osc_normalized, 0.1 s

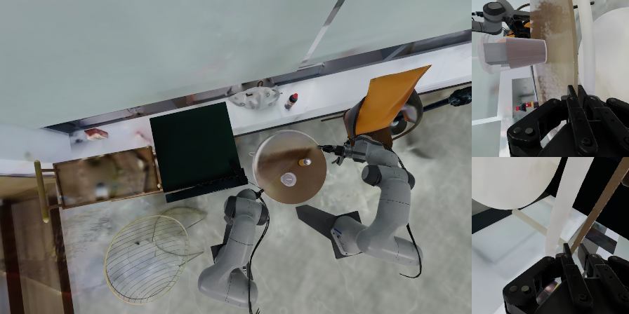R 515 -459 504, 44 81 -40, -25 53 81, 18. L 295 44 498, 41 -88 -25, -7 25 -97, 9. Camera 441 215 2034, 9 -2 -100, -23 -97 0

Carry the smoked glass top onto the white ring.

[0.001, -0.001, -0.005, 0.000, 0.000, 0.000, 1.00, 0.001, 0.000, -0.010, 0.000, -0.002, 0.006, 0.99]
